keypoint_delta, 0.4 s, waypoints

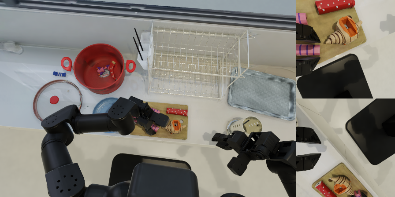R 318 900 68, -27 96 11, -69 -27 67, 25. L 37 980 141, 30 94 -17, -49 0 -87, 37. Camera 1019, 0 96 29, 100 0 0

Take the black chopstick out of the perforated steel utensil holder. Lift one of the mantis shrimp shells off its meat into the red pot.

R518473485563492566552503539 L494484503497500495504499505
